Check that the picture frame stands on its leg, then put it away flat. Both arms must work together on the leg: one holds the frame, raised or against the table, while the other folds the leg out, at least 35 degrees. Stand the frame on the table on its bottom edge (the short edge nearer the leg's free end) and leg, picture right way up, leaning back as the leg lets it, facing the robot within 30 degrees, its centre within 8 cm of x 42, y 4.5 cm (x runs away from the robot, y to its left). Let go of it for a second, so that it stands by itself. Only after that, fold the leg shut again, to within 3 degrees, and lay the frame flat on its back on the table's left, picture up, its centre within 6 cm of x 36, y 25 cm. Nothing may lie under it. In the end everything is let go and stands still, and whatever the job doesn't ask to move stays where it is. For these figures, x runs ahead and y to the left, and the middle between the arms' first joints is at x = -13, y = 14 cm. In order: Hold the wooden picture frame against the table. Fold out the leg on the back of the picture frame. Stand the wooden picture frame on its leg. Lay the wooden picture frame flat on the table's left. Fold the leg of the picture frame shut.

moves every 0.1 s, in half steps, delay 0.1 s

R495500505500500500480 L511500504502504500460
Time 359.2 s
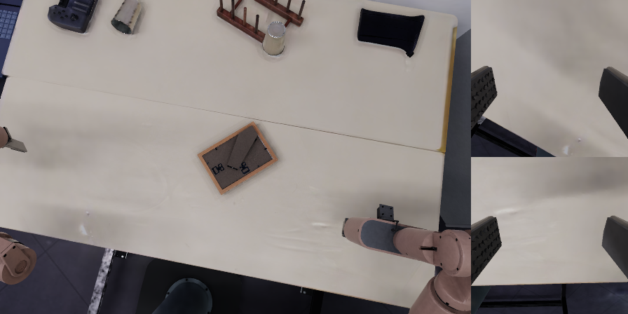C580 R570698242502600503597499477081e579664192 L364698286501600503587498549082e378665238

R485500515502500500480 L521500510503508497460
R483500516504500499491 L527500513503510495460
R485498515e511490502 L521500510503508497460
R485500515e515486503 L521500510505508497475
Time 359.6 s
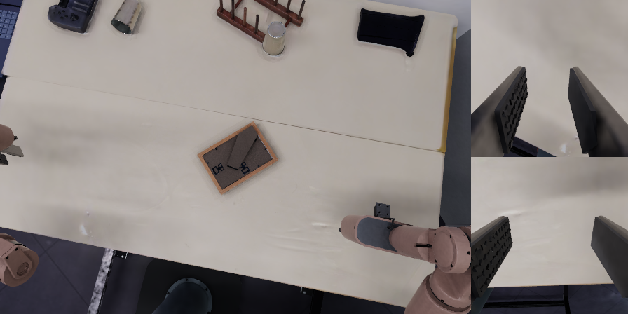C580 R567698244501600504597500476062e578664193 L368698287503600504590496544014e380665237

R485500517502498498500 L525500511505508497493
R482500520504500499500 L527500513505510497500
R480498521 L527500513505510497500e492506500
R480498521504500499500e504488507 L527500511503510495500e488506501
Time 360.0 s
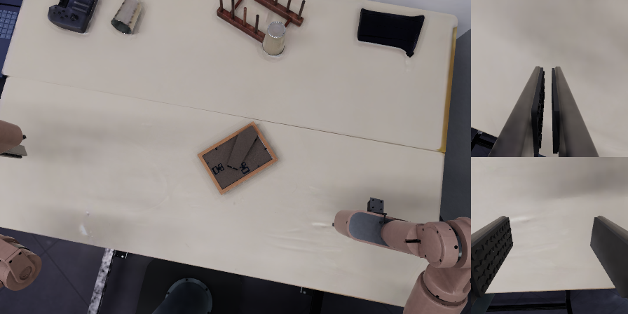C580 R565699247502600505597500475062e579663193 L375699289506600507593492537004e381666236

R480500521e508486507 L525500511503510497500
R483500518503500497500 L523500511505508497500
R482500520 L525500511505510495500
R478500523 L527500511505510495500
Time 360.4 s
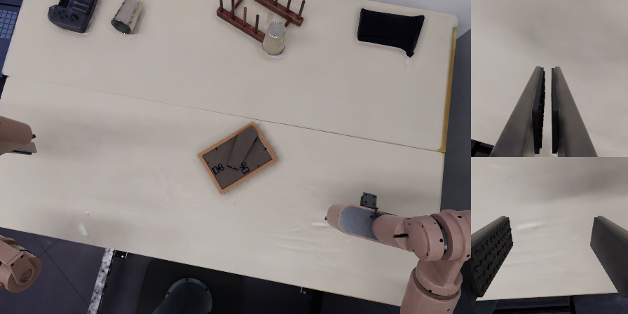C580 R562699250503600506596499473062e578661195 L379699292509599509594488531004e380667236

R476500523504500499500 L527500511505510497500e484510499
R476498523e498490511 L527500511505510497500e478512501
R476500521504500499500e500488510 L522502510505512497500
R478498523504500499500 L524500509505510495500
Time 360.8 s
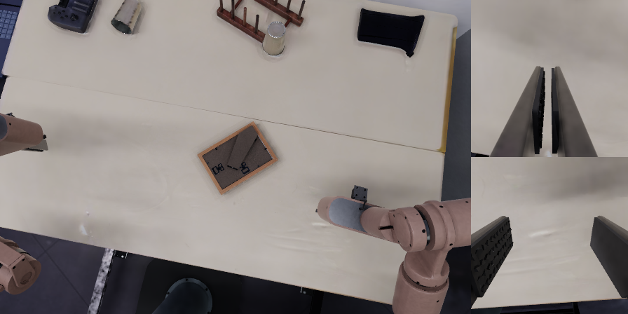C580 R558700254503600508596499472062e576661197 L385700294513599511596485523004e379668236

R481498518 L522500510505508495500
R480498521504500499500 L522500510505508497500e482510500
R476500523 L526500509505510495500e476512501
R474500524504500499500 L524500507507512494500
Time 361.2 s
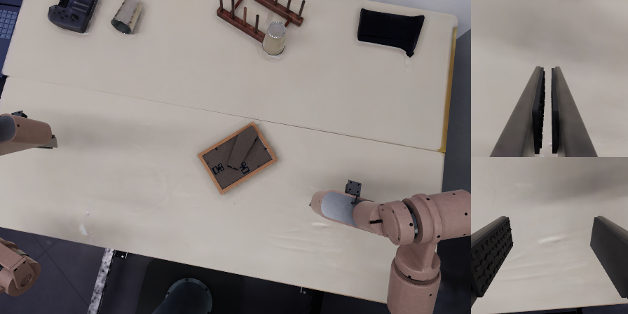C580 R554701257504600509595499470062e574660199 L391700295517598513597481515004e378669235

R474500524506502499500 L526500509507510494500
R474500524 L526500509507510496500
R474500524504500499500e488490513 L526500509507510496500e476510501
R481498518e496490511 L519500504503506497500e468508505
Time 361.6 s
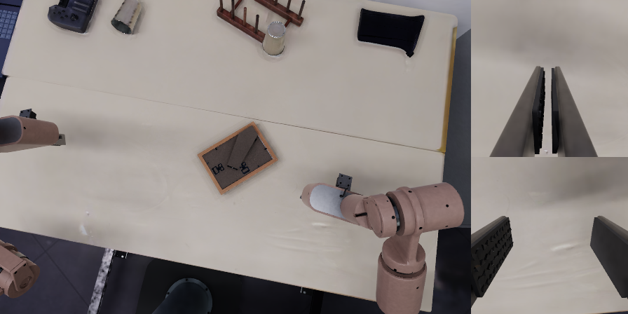C580 R550701261505599511595499467062e570660201 L397700297522596517597477507004e376670234

R483498518503498497500 L513502505503508497500
R478498521 L522500508507510494500
R474498524504500499500 L528500506507510494500
R473498526504502499500 L528500506507510494500e478508501
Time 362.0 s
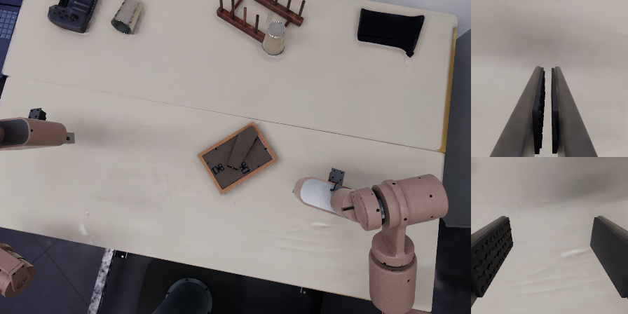C580 R547702264505599512594499467062e568659202 L401701298525595519597474501004e372672234

R472500524 L528500506507512494500e472508502
R474498524504500499500 L522502506507512494500
R474498524506500499500 L524500505507510494500
R474498524506500499500 L526500505507510494500
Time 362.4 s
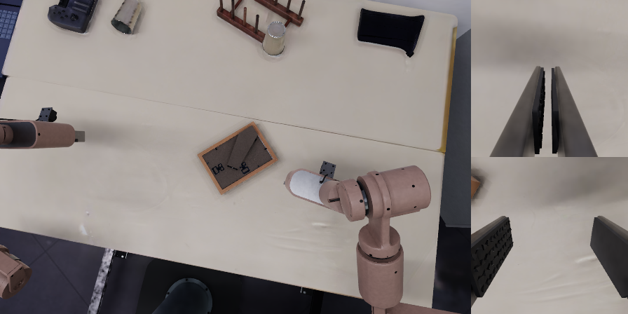C580 R542703268506599514594499465062e564658205 L407701299531593521595470492004e369673234

R472500524 L526500505507510494500e478506501
R472500524504502499500 L528500504507510494500e472506502
R472498524 L524502505507510494500
R474498524504500499500 L523502503507510494500
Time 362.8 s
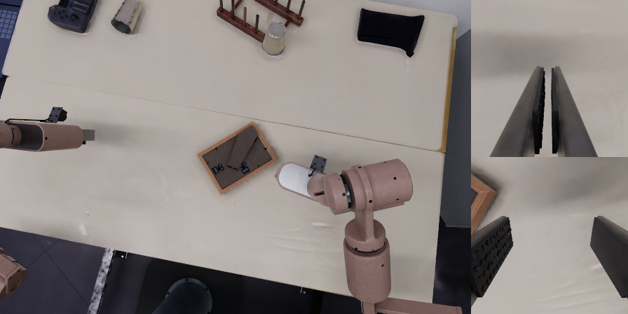C580 R538704272507599515593499463062e560658206 L413701300537590523593466483004e367675233

R475498526 L525500503507510494500
R474498524503500497500 L525500503507508494500
R474498524505502497500 L525500503507508494500e475506499
R472498524 L525500501507510494500e472506502
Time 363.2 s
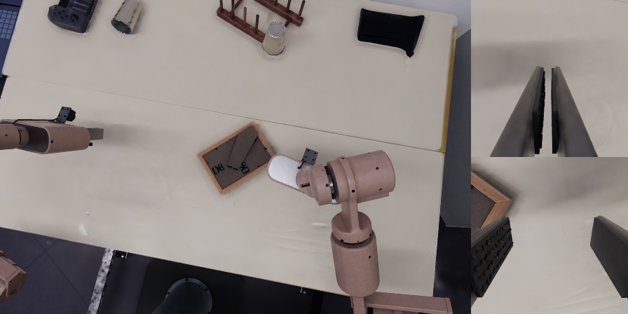C580 R534704276508598517592499461062e555656208 L419702301542587524590464475004e366676232

R472498524504500499500 L521502502507510496500
R474496524 L523500501507510494500
R474498524504500499500 L525500501507510494500
R473498526 L525500501509510494500
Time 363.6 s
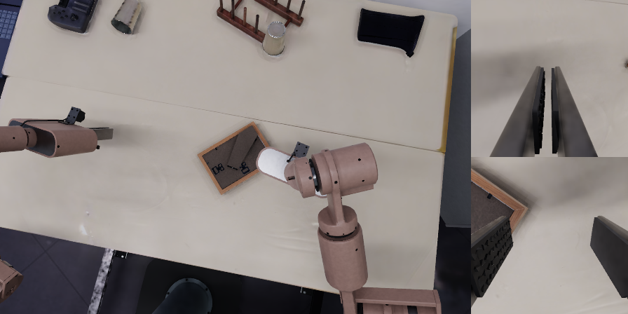C580 R530705280509598518591499459062e551655210 L424702301547584526586462467004e363677231

R472498524504500499500 L525500501509510494500e481506496
R472496524506502499500 L524500499507508494500e477506499
R472498524 L522500499507510494500
R472498524504500499500 L522500499507510494500
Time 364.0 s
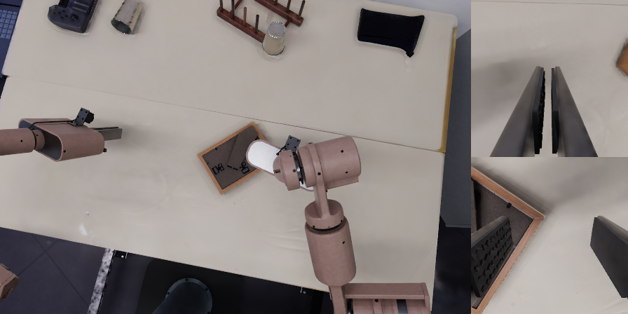C580 R525706284510598519590499457062e546654212 L429702301553581527582460458004e360679230

R474498524 L522500499507508494500
R474496524505500497500 L522500499509508494500
R474496524 L524500499509510494500
R472496524504500499500 L524500497507510494500
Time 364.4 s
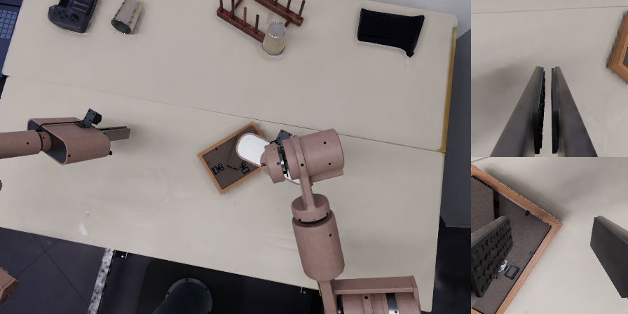C580 R521707288511597521590499456062e542651213 L434702301558577528577460450004e360680228

R473496526 L524500497507510494500
R472496524504500499500 L522500499507508494500e483504497
R472496524506502499500 L522500499507508494500e481504498
R472498524 L522502497509510494500
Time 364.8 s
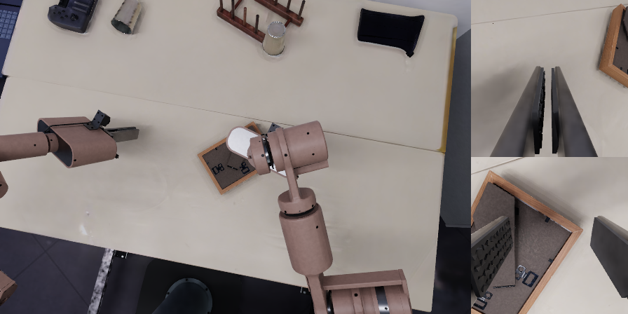C580 R517707292512597522589500454062e537649215 L439702301563573528572460443004e358681227

R472498524504500499500 L524500497509510494500
R472496524503500497500 L523500495509510494500
R474496524505500497500 L524500497509510494500
R476494523 L520502496507508494500
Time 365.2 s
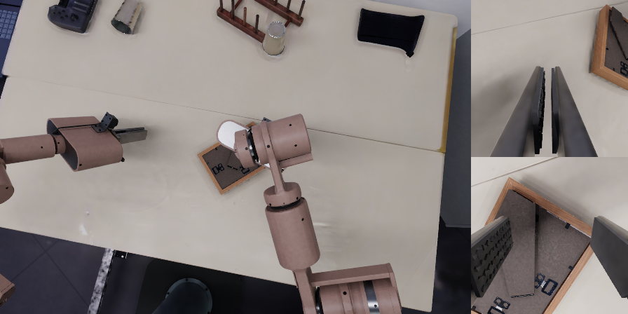C580 R512708296514596524588499452062e532646216 L444703301568568528566461435004e357682226

R480494521 L522500495507508494500
R479494519504500499500 L525500495509510494500
R479494519 L527500494511512494500
R479494519504500499500e490472510 L527500494510512492500
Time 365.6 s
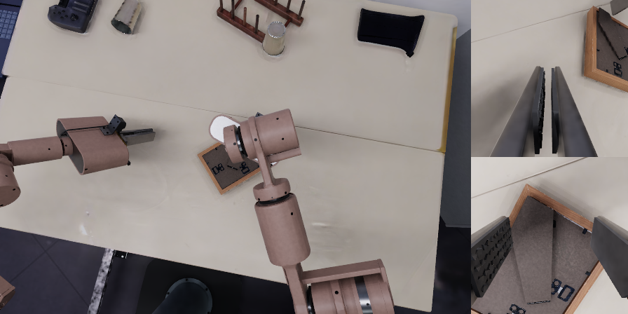C580 R509709299514596525587500451062e529642217 L449703300572563527559463428004e357683224

R481494518e494472509 L523500495509508494500
R490492512 L523500495509508494500
R493492508 L527500492511512494500e488500501
R495494505 L527500492510512492500e486500501
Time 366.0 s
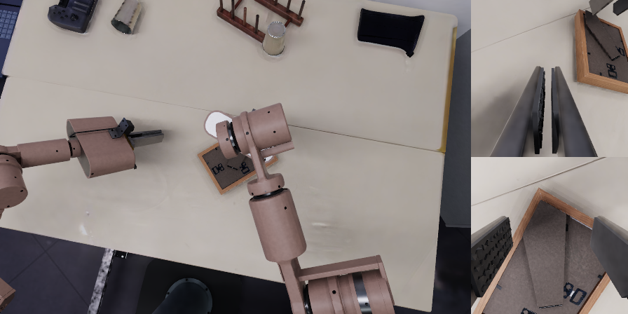C580 R508709301514596525587500450062e527639218 L455703299577558526552466421004e356684223

R495494505 L525500493511512494500
R495494505 L521500493507508494500
R497492505 L521500493509508494500
R497494503 L525500493511510494500
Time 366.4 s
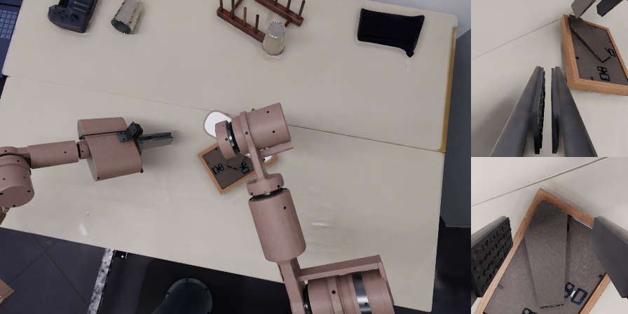C580 R507709301514596526587500451062e527639218 L460704298582552524544471415004e355684223

L529500490511512494500
Re509492504 L529498490511512494500
Re511490504 L519498494507508494500
L519500494509508494500
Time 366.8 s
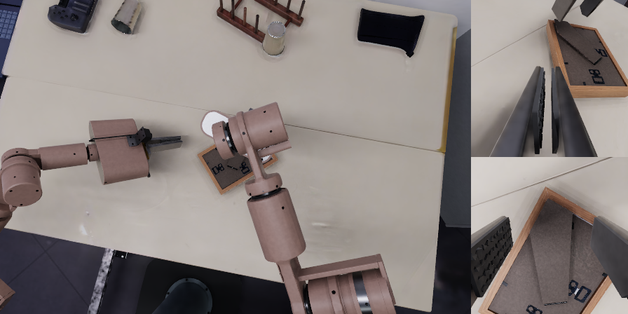C580 R506708301514595526587500452062e528638219 L465705296585547521536475410004e355684223

L525500491513510493500
L526498488511512494500
L525498491509510494500
L519498494507508494500
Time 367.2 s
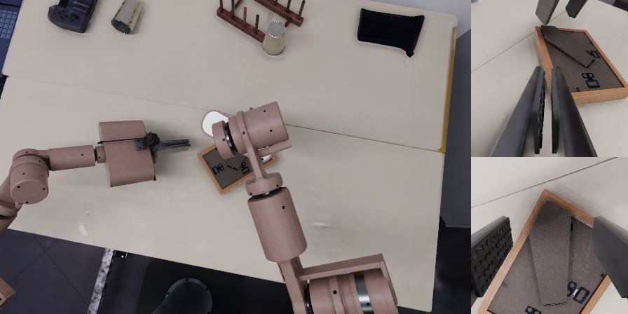C580 R506708301514595526587500452062e528638219 L470705294589542518528482406004e355684223

L517498492507508496500
L517496492509508496500
L515498495509506496500
L515498495505506497500
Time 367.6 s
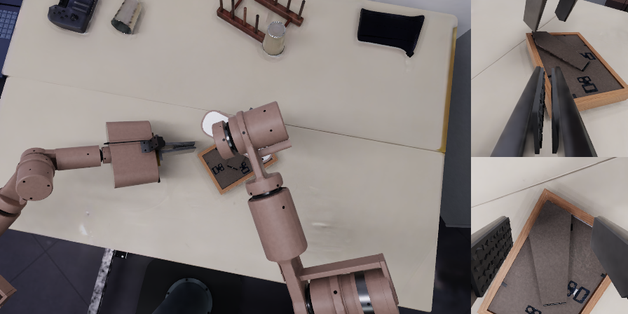C580 R506708301514595526587500452062e528638219 L473705293591539516522488403004e355683224

L513498493505506497500
Re509492504 L511496496505506497500
Re509492504 L511498496505504497500
L511496496503504497500
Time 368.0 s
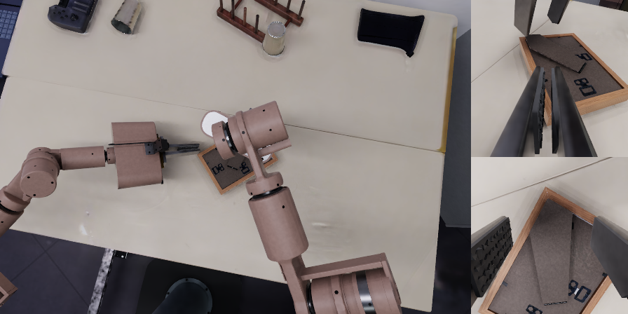C580 R506708301514595526587501451062e529637219 L476706292592536514518492402004e356683225

L509496494503504497500
L507496496503504497500
L507498496
L506496499503502497500
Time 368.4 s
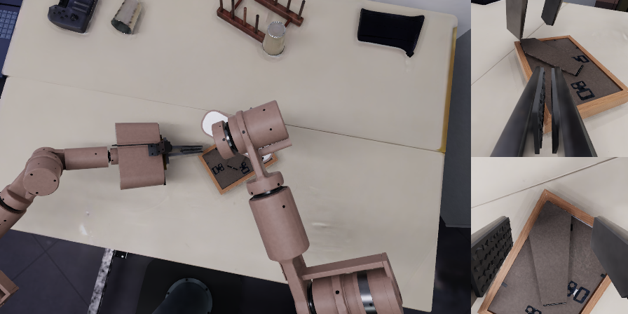C580 R506708301514595526587500452062e529637219 L478706291593535513516493401004e357683226

L505496497
L503498497502502498500
L503496497e494494509
L504496499502502500500
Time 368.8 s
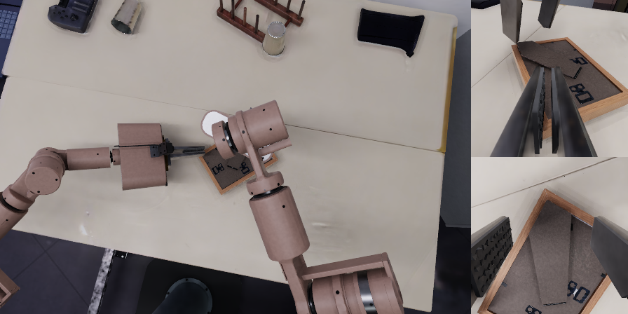C580 R506708301514595526587500452062e529637219 L479706290594533512514495401004e357682226

L504498499504504499500
L503498497
Re509492502 L503496497502502498500
Re509492502 L504496499
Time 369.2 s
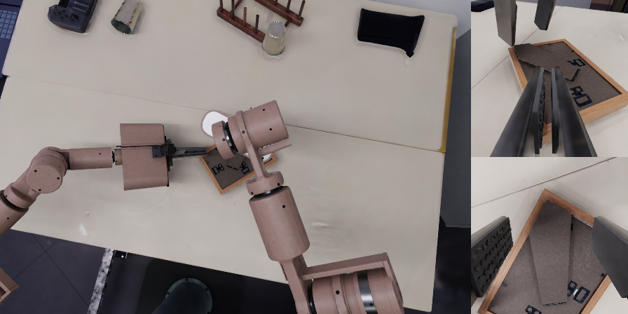C580 R506708301514595526587501451062e530636219 L480706289594532510512497401004e357682227

R504500501 L504498499502502500500
L505496497
L505496497502502498500
L504496499
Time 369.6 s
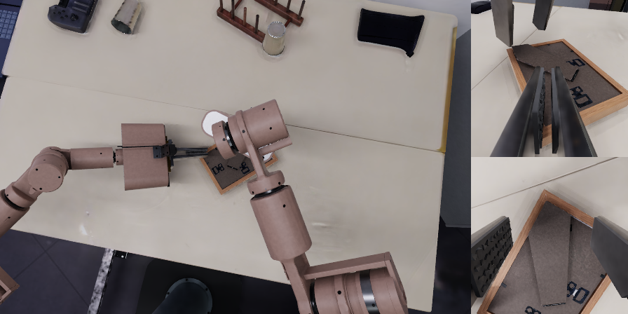C580 R507708302514595526587500451062e530636220 L481706289594532510511499401004e357681227

hold
L500496500
hold
hold
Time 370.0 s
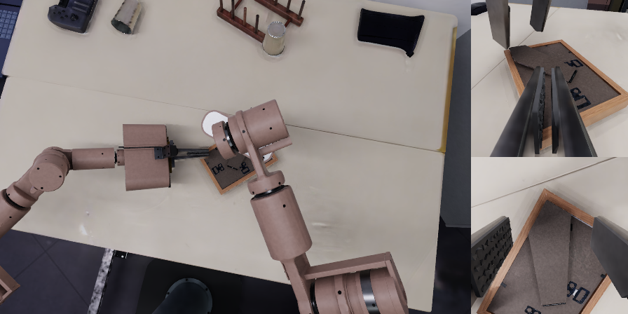C580 R507708301514595526587500452062e530636220 L481706289594532509510499401004e357681227

hold
R498502500 L500502500
hold
R500504500 L500504500
R500504500 L498506500
R498504500 L498506500
